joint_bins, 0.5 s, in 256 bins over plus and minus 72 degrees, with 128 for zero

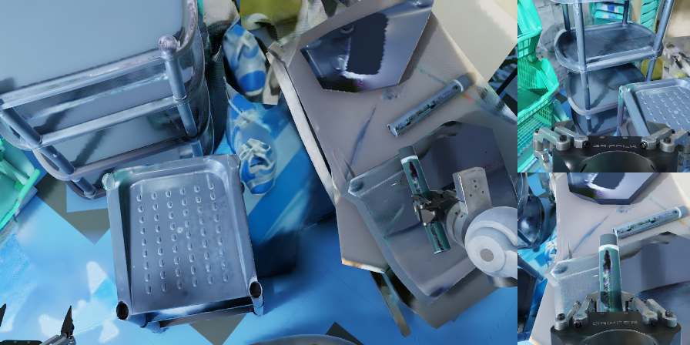R joints -150 5 83 129 100 -22 37, 345 -348 125, 47 2 -88, 3 -100 0, 32. L joints 111 -78 -73 -136 -17 32 39, 298 335 206, 79 -20 -58, -26 -97 -2, 103. Camera 114 14 1260, 29 -7 -95, -23 -97 0

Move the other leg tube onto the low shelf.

130 95 132 119 172 164 164 51 128 128 128 128 128 128 128 255
